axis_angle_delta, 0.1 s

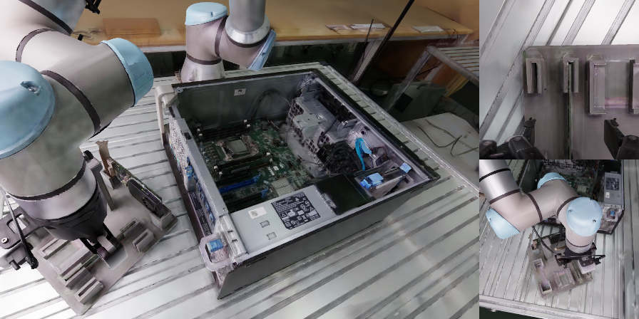R 499 -361 45, 0 0 -100, -87 -49 0, 68. Camera 721 -273 495, -55 38 -74, 42 90 15

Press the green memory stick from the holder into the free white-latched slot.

position: -0.1 0.2 -1.2; rotation: 0.65 0.70 -0.29 0.2; gripper: 6.7
